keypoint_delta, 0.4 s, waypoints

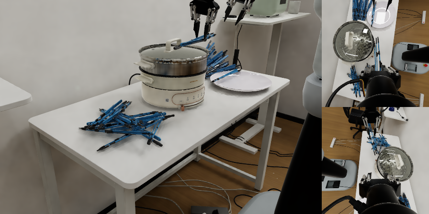R 274 141 1164, -43 88 -21, -72 -19 67, 50. L 134 170 971, -2 98 22, 84 14 -52, 26. Camera 483, 0 40 92, 100 0 0

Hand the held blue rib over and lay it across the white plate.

R477464451503502498495499503 L532455538478497517527503494
